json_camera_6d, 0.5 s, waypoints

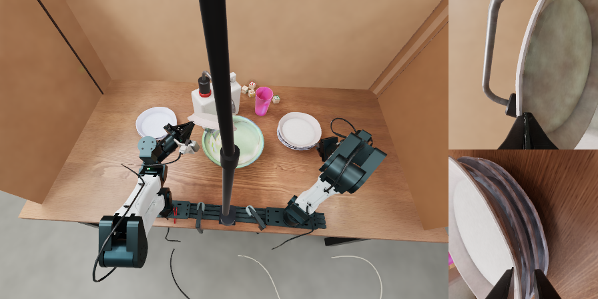R 427 -16 940, -21 -22 95, 19 95 26, 16. L -121 -95 767, 68 -68 26, 26 57 78, 2. Camera 878, 1 -49 -87
{"right": {"position": [0.427, -0.016, 0.940], "rotation": [0.960, -0.232, 0.159, 0.187, 0.948, 0.256], "gripper": 0.016}, "left": {"position": [-0.121, -0.095, 0.767], "rotation": [0.681, 0.466, -0.564, 0.261, 0.565, 0.783], "gripper": 0.002}}

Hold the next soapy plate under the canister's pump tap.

{"right": {"position": [0.400, -0.026, 0.946], "rotation": [0.934, -0.296, 0.199, 0.241, 0.936, 0.257], "gripper": 0.016}, "left": {"position": [-0.249, -0.111, 0.761], "rotation": [0.450, -0.198, -0.871, 0.755, 0.605, 0.253], "gripper": 0.000}}
